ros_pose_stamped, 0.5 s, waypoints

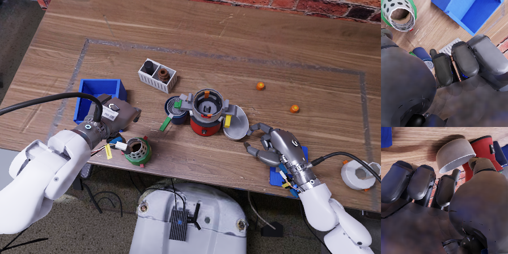R 464 -129 63, 18 78 -61, -98 15 -10, 23, tips -49 -147 229, -46 -175 230, -20 -138 138, 3 -141 131, 16 -149 122. L 386 202 160, -5 17 -98, 99 11 -3, 72, tips -79 131 214, -80 214 215, -36 150 119, -14 155 117, 2 161 108. Camera 187 0 810, 36 6 -93, 17 -99 0
right_pose: {position: {x: 0.4642, y: -0.1288, z: 0.0630}, orientation: {x: -0.599, y: 0.666, z: 0.254, w: 0.364}}
right_gripper: {position: 0.0227}
right_thumb: {thumb_x: -0.0489, thumb_y: -0.1469, thumb_z: 0.2293}
right_index: {index_x: -0.0463, index_y: -0.1749, index_z: 0.2298}
right_middle: {middle_x: -0.0203, middle_y: -0.1379, middle_z: 0.1378}
right_ring: {ring_x: 0.0029, ring_y: -0.1411, ring_z: 0.1311}
right_little: {little_x: 0.0163, little_y: -0.1489, little_z: 0.1222}
left_pose: {position: {x: 0.3864, y: 0.2015, z: 0.1604}, orientation: {x: -0.667, y: -0.740, z: -0.046, w: 0.076}}
left_gripper: {position: 0.0719}
left_thumb: {thumb_x: -0.0792, thumb_y: 0.1308, thumb_z: 0.2144}
left_index: {index_x: -0.0796, index_y: 0.2140, index_z: 0.2146}
left_middle: {middle_x: -0.0364, middle_y: 0.1500, middle_z: 0.1187}
left_ring: {ring_x: -0.0143, ring_y: 0.1554, ring_z: 0.1169}
left_little: {little_x: 0.0021, little_y: 0.1606, little_z: 0.1084}

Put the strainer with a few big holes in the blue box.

right_pose: {position: {x: 0.4641, y: -0.1288, z: 0.0630}, orientation: {x: -0.599, y: 0.666, z: 0.254, w: 0.365}}
right_gripper: {position: 0.0250}
right_thumb: {thumb_x: -0.0489, thumb_y: -0.1470, thumb_z: 0.2292}
right_index: {index_x: -0.0461, index_y: -0.1745, index_z: 0.2296}
right_ring: {ring_x: 0.0030, ring_y: -0.1410, ring_z: 0.1312}
left_pose: {position: {x: 0.3762, y: 0.2017, z: 0.1080}, orientation: {x: -0.665, y: -0.742, z: -0.058, w: 0.065}}
left_gripper: {position: 0.0743}
left_thumb: {thumb_x: -0.0791, thumb_y: 0.1311, thumb_z: 0.2144}
left_index: {index_x: -0.0794, index_y: 0.2135, index_z: 0.2146}
